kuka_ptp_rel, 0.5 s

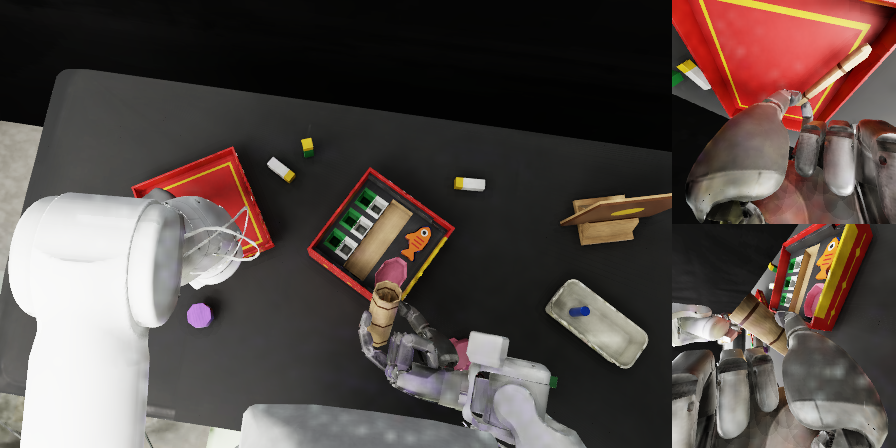R joints 5 -37 56 108 98 -48 -13, 309 -19 151, 81 55 -20, 49 -82 -29, 37, tips -51 -72 197, -49 -120 198, -26 -77 96, -8 -80 90, 10 -87 79. L joints 115 -5 -93 92 41 -46 -21, 401 344 48, 1 0 -100, 5 100 0, 7, tips -41 87 188, -42 102 189, -25 79 99, -6 81 93, 14 87 84. Camera 257 46 1030, 19 3 -98, 18 -98 0

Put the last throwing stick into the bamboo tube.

R: GRIP(0.0)
L: PTP_REL {A1 2.78, A2 0.23, A3 -0.30, A4 2.31, A5 -0.20, A6 0.39, A7 -0.36}
L: GRIP(0.0)
